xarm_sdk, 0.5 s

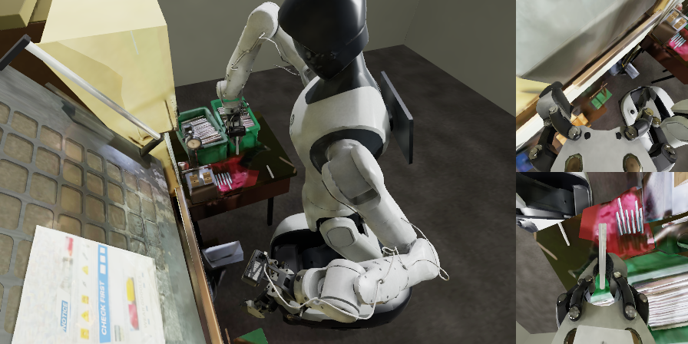R 335 -260 160, -10 37 -93, 99 8 -7, 11. L 250 453 332, 74 -30 -60, -36 -93 2, 120. Camera 236 759 1080, 0 -68 -74, -100 0 0
right.set_servo_cartesian([334.8, -259.6, 159.9, -175.5, -21.9, 92.7])
right.set_gripper_position(78)
left.set_servo_cartesian([250.2, 453.4, 331.6, 177.7, -53.1, -19.3])
left.set_gripper_position(850)

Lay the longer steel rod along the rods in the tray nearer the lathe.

right.set_servo_cartesian([388.0, -303.4, 238.0, -185.7, -24.5, 74.3])
right.set_gripper_position(0)
